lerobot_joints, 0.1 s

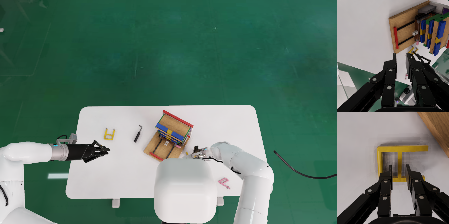R joints -72 70 57 56 -75 -36 13, 505 -154 23, 22 18 -96, 91 32 26, 20. L joints 56 -20 -92 -58 -122 -83 52, 433 310 293, 31 -53 -79, 65 -49 58, 15. Camera 75 8 1393, 47 1 -88, 4 -100 1
{"right_j1.pos": -71.7, "right_j2.pos": 70.1, "right_j3.pos": 57.1, "right_j4.pos": 56.2, "right_j5.pos": -74.9, "right_j6.pos": -36.5, "right_j7.pos": 13.2, "right_grip.pos": 20, "left_j1.pos": 56.1, "left_j2.pos": -20.4, "left_j3.pos": -92.5, "left_j4.pos": -58.3, "left_j5.pos": -122.4, "left_j6.pos": -83.2, "left_j7.pos": 52.3, "left_grip.pos": 15}

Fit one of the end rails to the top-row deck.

{"right_j1.pos": -72.5, "right_j2.pos": 70.6, "right_j3.pos": 57.3, "right_j4.pos": 55.4, "right_j5.pos": -74.7, "right_j6.pos": -36.2, "right_j7.pos": 12.8, "right_grip.pos": 19, "left_j1.pos": 56.1, "left_j2.pos": -20.4, "left_j3.pos": -92.5, "left_j4.pos": -58.3, "left_j5.pos": -122.4, "left_j6.pos": -83.2, "left_j7.pos": 52.3, "left_grip.pos": 16}
